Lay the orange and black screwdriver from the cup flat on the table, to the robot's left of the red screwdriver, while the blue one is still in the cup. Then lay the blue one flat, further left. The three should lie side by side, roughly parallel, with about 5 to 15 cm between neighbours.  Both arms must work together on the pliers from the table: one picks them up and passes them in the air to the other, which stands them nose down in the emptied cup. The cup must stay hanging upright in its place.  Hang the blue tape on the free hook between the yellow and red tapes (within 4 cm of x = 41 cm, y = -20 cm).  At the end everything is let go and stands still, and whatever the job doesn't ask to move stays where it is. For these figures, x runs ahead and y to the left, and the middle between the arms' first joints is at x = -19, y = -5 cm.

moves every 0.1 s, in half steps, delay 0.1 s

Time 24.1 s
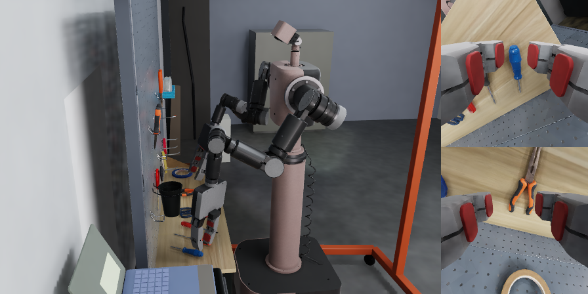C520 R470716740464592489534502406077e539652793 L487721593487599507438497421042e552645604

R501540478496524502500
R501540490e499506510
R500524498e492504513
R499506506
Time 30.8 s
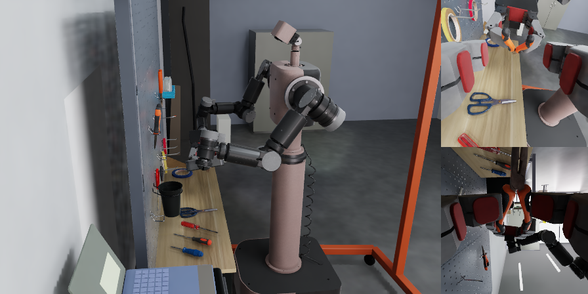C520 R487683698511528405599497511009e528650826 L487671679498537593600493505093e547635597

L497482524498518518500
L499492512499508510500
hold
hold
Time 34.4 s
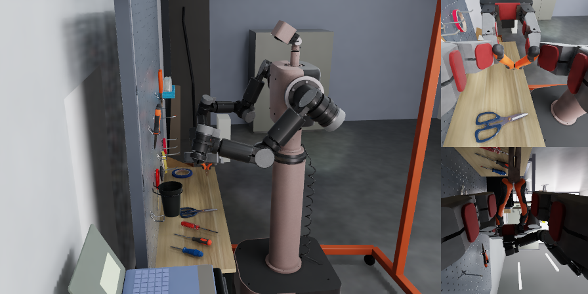C520 R487681703511528405599498511063e528650829 L487674693502539592600505496045e544637605

R494472554 L496490481496494496490
R490466567 L492478465495488491490
R490472555 L487462438489478489490
R491480539 L481448419486472486490
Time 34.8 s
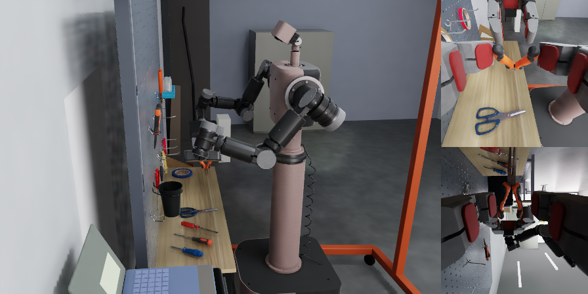C520 R485675714511528405599498511063e529648836 L486670688498541591600500503045e546637602

R496490520 L478446409484468486490
R497498506 L479442403482462484490
L482438399482460484490
L483438403482462486490
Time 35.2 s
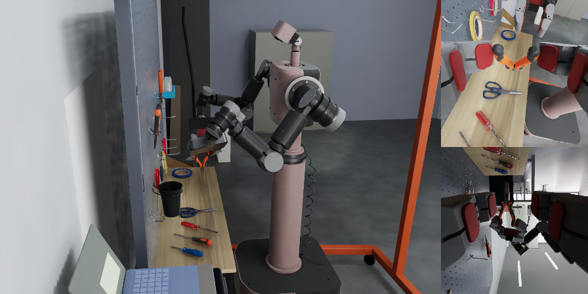C520 R485673718511528405599498511063e529647839 L482658669481554582595488530045e550635593

L483438401480460486490
L485436402482458486490
L483434401481456490490
L481432403481456490490
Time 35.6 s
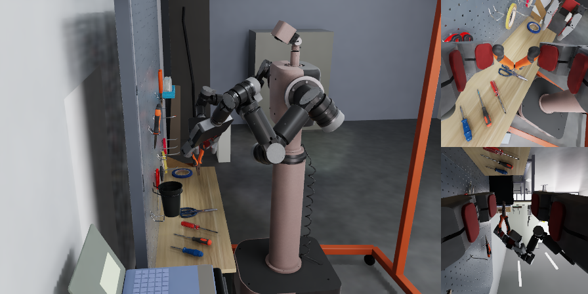C520 R485673718511528405599498511063e529647839 L479645647465568565578483560045e549623584

L477434403483454494490
L471434404484452498490
L459454405484450502490
L449470403481448504490
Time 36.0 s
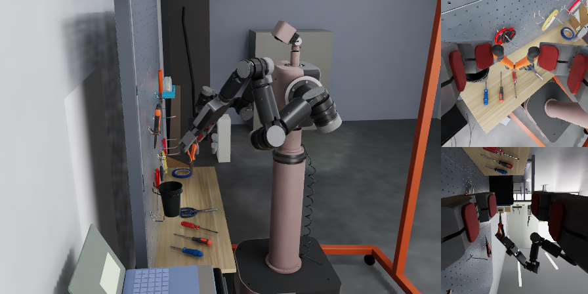C520 R485673718511528405599498511063e529647839 L473632626449576539550490586045e547608579

L451498416483454504490
L456520428485462506490
L476550461492478503490
L495572489496494500490
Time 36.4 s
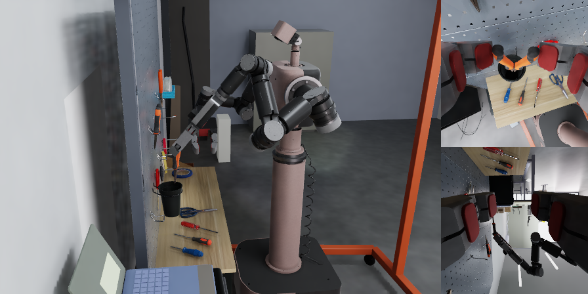C520 R485673718511528405599498511063e529647839 L463632609437577512520501598045e547607578

L500578496
L502580498
L504576498
L504570500
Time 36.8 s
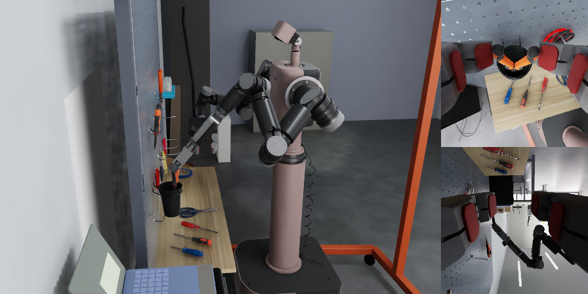C520 R485673718511528405599498511063e529647839 L462649608438577510519502598045e551620578

L504552500
L504538500
L500528500e507530513
L500526500e506528515
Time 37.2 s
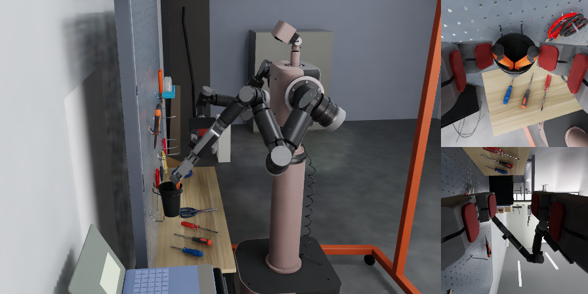C520 R485673718511528405599498511063e529647839 L462658608438578510519503598045e555628579

L502514502500500500514
L502504500
L500498498500500500524
L502498498500500500515
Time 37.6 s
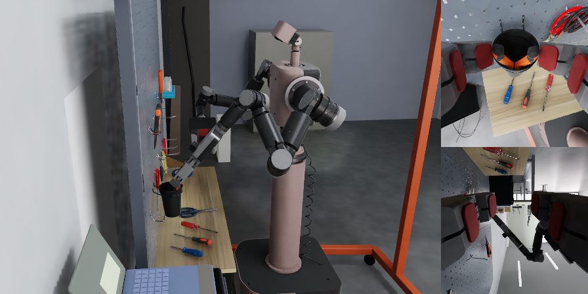C520 R485673718511528405599498511063e529647839 L463661607438578510519503598053e556631580

L504496498500500500524
L504496498500500500523
L502496500500498500507e495506511
Le495506511
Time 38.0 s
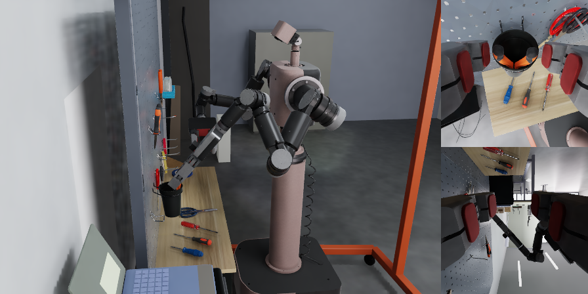C520 R485673718511528405599498511063e529647839 L464661607438578509519503598085e555631580

hold
hold
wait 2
R498510514505496509500 L510484497
R495520530512490518500 L523468495
